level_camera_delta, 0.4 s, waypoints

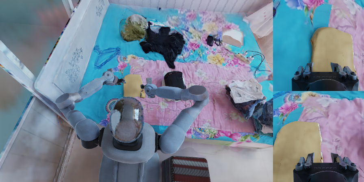R 93 1180 769, -12 76 64, 99 6 12, 46. L -111 1180 788, 33 86 38, 91 -39 9, 49. Camera 1273, 1 86 51, 100 -2 0

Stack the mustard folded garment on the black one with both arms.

R487525508501502500501 L487518506500501506501
